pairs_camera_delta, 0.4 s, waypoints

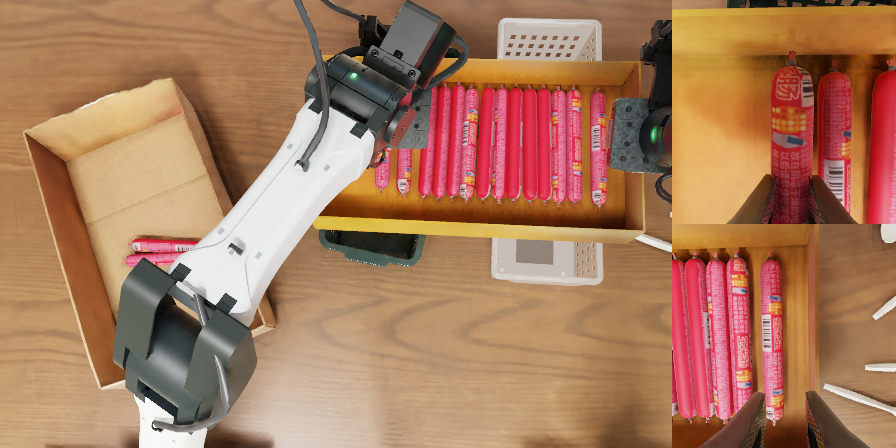R 316 -91 687, 10 -12 99, 99 7 -9, 20. L 60 -127 788, 12 -13 98, 99 7 -11, 16. Camera 875, -9 -21 -97

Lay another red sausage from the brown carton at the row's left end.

R: position x=+0 y=+0 z=+0 rotation rx=+0.1 ry=+0.0 rz=+0.0 grip=-1 | L: position x=+3 y=+5 z=+17 rotation rx=-1.5 ry=-1.3 rz=-0.2 grip=-6
